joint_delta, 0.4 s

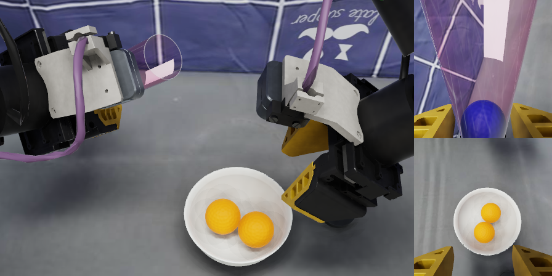R joints 32 94 73 -41 -31 -45, 283 -32 152, 7 65 -76, 100 -9 1, 44. L joints -14 84 49 -1 25 60, 381 147 158, 62 -59 -52, -76 -28 -58, 41. Camera 7 49 583, 59 -1 -81, -1 -100 0

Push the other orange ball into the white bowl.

R495505484494487479501 L585686620504871402459
